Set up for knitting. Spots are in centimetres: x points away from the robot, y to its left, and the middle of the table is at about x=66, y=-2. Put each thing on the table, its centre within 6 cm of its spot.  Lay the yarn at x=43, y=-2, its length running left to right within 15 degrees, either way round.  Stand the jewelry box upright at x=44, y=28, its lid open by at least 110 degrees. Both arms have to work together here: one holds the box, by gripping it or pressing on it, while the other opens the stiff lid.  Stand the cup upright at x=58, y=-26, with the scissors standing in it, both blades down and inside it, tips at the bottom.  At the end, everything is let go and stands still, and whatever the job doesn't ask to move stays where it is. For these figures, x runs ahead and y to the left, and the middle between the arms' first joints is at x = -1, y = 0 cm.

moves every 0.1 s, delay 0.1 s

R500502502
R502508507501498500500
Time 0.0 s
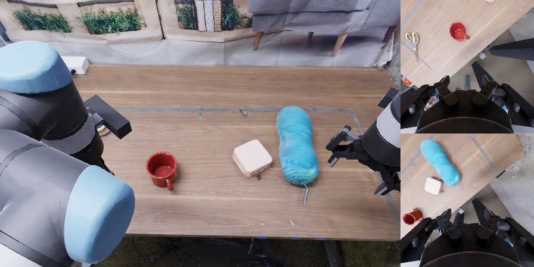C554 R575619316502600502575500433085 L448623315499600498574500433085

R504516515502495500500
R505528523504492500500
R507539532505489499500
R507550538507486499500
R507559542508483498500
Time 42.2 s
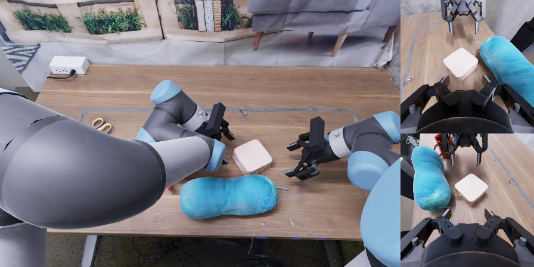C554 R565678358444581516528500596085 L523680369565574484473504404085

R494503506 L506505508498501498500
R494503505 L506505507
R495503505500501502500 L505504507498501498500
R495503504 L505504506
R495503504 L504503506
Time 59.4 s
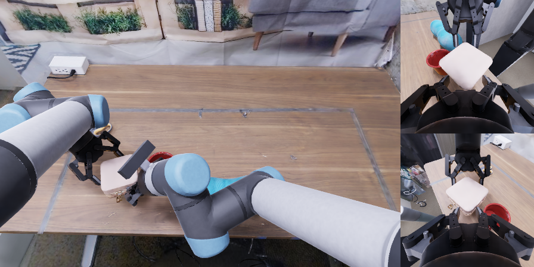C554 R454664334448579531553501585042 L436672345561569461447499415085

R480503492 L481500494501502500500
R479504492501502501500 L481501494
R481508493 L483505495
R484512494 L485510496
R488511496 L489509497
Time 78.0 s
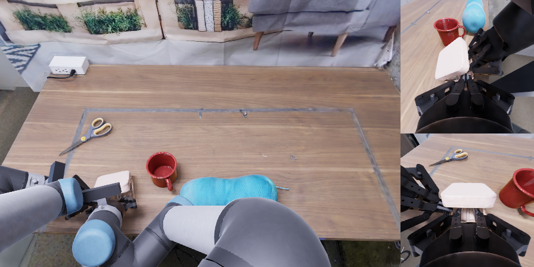C554 R436689332484578561597500525022 L424686330566574510516500401002

R501501501500500500485
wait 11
L500498501
L501495503
L501491505
L501488508
L501484512
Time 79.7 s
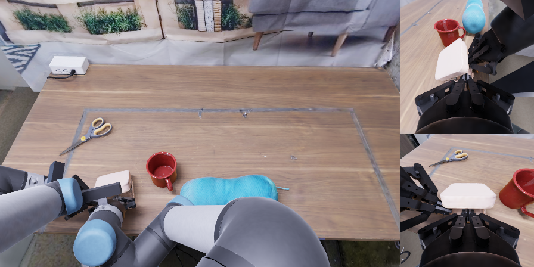C554 R436690333484577561597500525001 L424685330566574510516499401002

L501482516
L501481518
L500480520
L499480522
L499482522
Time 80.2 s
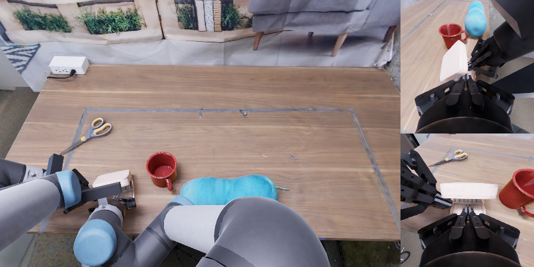C554 R436690333484577561597500525001 L424681333566574510516499401002

L498483523
L497484524
R500501498 L497485524
R500501498 L496486525
R500501498 L496488526
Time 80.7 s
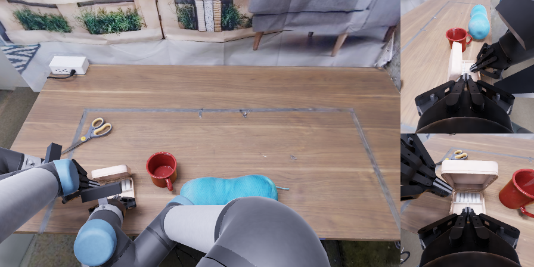C554 R436689333484577561597500525001 L423677338566574510516499401002

R499501498 L496490524
R499501498 L496492525
L495494526
L496495525
L495497526
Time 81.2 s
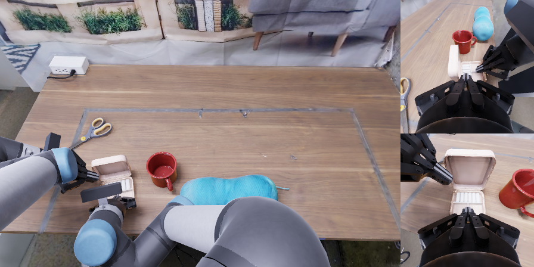C554 R436689333484577561597500525001 L422675344566574510516499401002

L495499526
L496500525
L496501523
L497501520
L498501517
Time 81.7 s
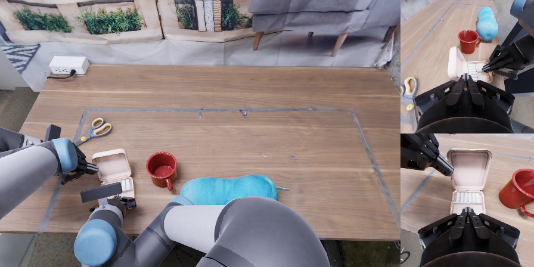C554 R436690333484577561597500525001 L420675350566574510516499401002

L499501514
L499500511
L500500509
L500499507
L501499506
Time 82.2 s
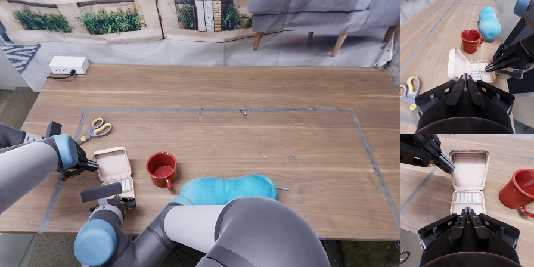C554 R436690333484577561597500525001 L419675353566574510516499401002

L500497503
L499496501
R499500499499500500514 L498493496
R499500499499500500511 L496490492
R499500499499500500511 L495490491
R499500499500500500519 L494488489501500501514
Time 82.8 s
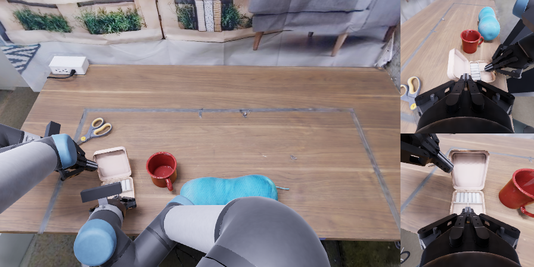C554 R436690333484577561597500525002 L419675352566574510516499401002

R499498499500500500507 L492487488501500501505
R499497500500500501509 L491485487500500500505
R499497500500500501509 L490484486500500500505
R499495499 L489483487500500500518
R499492498 L489481489500500500518
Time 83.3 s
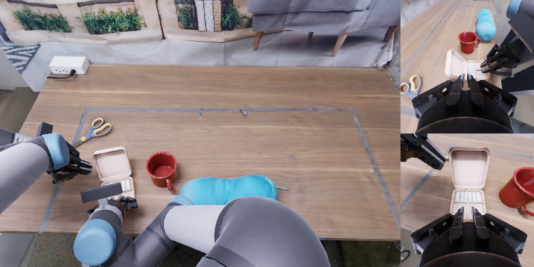C554 R436690332484578560597500525021 L417670348566574511516500401009

R500490497 L488480491500500500521
R500488496 L488478493501500501521
R500487495 L487477494501500501511
R500487495 L488478495
R501479492501500500505 L488472497501500501521
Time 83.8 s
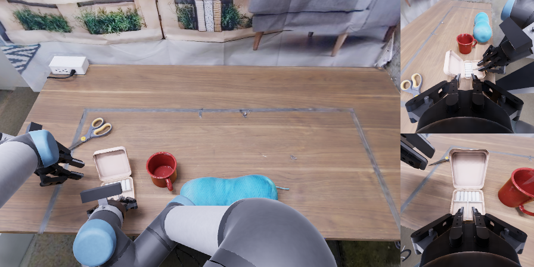C554 R437689331484578560597500525021 L413665344566574510517499401028

R502472489501500500505 L488467498501500501521
R502460488501500500517 L488461500501500500540
R502450487501500501516 L489457500501500500540
R501452490501500501529 L491463501501500500540
R501456492501500501528 L493469501501500501536
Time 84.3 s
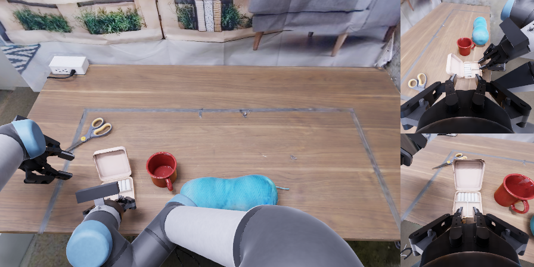C554 R437681328485578560597500525032 L410657343567574510517499401054

R500462495501500501517 L494476502501500501526
R500466496501500501516 L495480502501500501517
R500469497 L495483503501501501510
R499470498 L496485503
R499470498501500501518 L496488503
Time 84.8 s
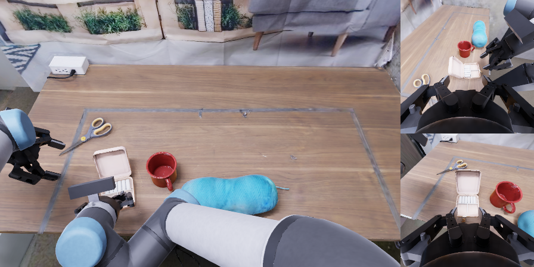C554 R438671327484578560597500525054 L409651343566574510517499401085

R498470499501500501518 L497490503
R498470499501500501518 L498493503
R498471499501500501517 L498494503
R498473499 L498495503
R498475499 L498496503
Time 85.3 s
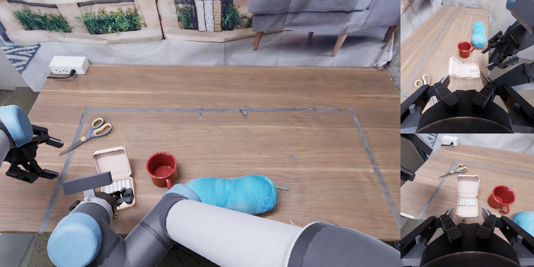C554 R438664326485579560597500525072 L409649343566574510516499401085

R498477499 L498496503
R498478499 L498496503
R498482500 L498496503
R498483500501500501513 L498496503
R498484500501500501513 L499496503
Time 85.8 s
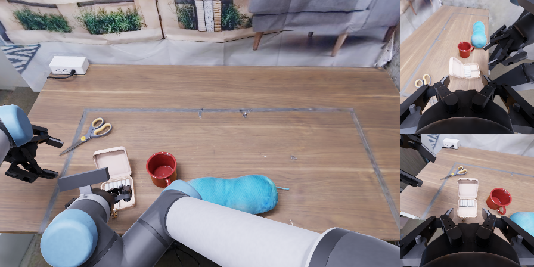C554 R438659326485579560597500525072 L409648343566574510516499401085

R498484500501500501513 L499497502
R498484500501500501512 L500498501
R498485500
R498486500
R498486500
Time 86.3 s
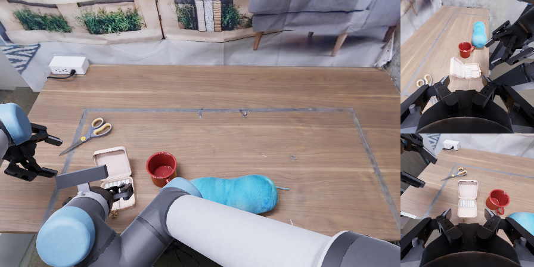C554 R438656326485579560597500525085 L408648343566574511516500401085

R498487500
R498487500
R498488500
R497489500
R497489500
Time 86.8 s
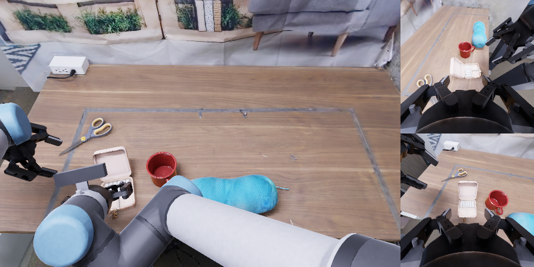C554 R438654325485579560597500525085 L408647343566574511516500401085

R497489500
R498489500
R498489500
R498489500
R498489500
